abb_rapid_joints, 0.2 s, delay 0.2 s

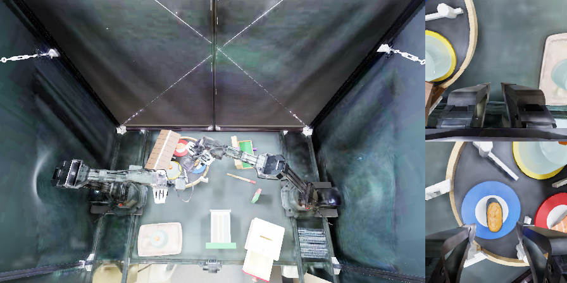R joints -19 40 -46 6 83 -73, 168 92 164, -3 22 -97, 59 79 16, 48. L joints 1 -22 35 0 76 -4, 1 242 181, 0 0 -100, -100 -7 0, 13. Camera -221 -1 1245, 42 1 -91, 1 -100 0
T_ROB_R: MoveAbsJ [-19.4,39.6,-45.8,6.3,83.0,-72.6], vmax, fine, tool0;
T_ROB_R: g_MoveTo 47.9;
T_ROB_L: MoveAbsJ [0.7,-21.9,35.2,-0.3,76.4,-4.0], vmax, fine, tool0;
T_ROB_L: g_MoveTo 12.9;

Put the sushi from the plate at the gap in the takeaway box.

T_ROB_R: MoveAbsJ [-19.2,42.0,-45.7,6.0,81.5,-72.2], vmax, fine, tool0;
T_ROB_L: g_MoveTo 11.9;
